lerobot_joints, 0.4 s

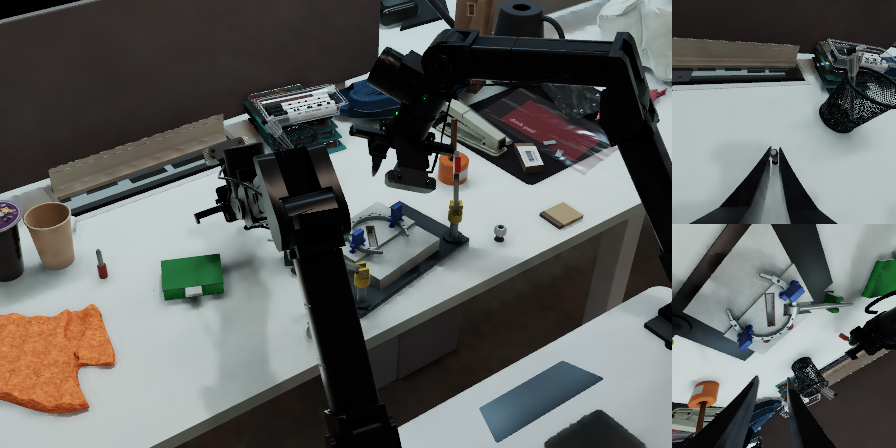R joints 34 120 114 -61 4 -119, 424 -33 142, 33 17 -93, 42 85 31, 30. L joints -15 128 87 12 1 -7, 599 148 62, 83 -23 -51, -19 -97 13, 8. Camera -506 682 918, 67 -44 -60, -56 -83 0
{"right_j1.pos": 34.4, "right_j2.pos": 119.8, "right_j3.pos": 114.1, "right_j4.pos": -61.0, "right_j5.pos": 3.7, "right_j6.pos": -118.6, "right_grip.pos": 34, "left_j1.pos": -14.7, "left_j2.pos": 127.8, "left_j3.pos": 86.9, "left_j4.pos": 12.1, "left_j5.pos": 0.8, "left_j6.pos": -6.6, "left_grip.pos": 9}

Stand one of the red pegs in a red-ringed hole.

{"right_j1.pos": 34.3, "right_j2.pos": 117.0, "right_j3.pos": 112.4, "right_j4.pos": -52.3, "right_j5.pos": -0.8, "right_j6.pos": -77.7, "right_grip.pos": 34, "left_j1.pos": -10.0, "left_j2.pos": 122.2, "left_j3.pos": 87.3, "left_j4.pos": 1.8, "left_j5.pos": 17.5, "left_j6.pos": -41.1, "left_grip.pos": 0}
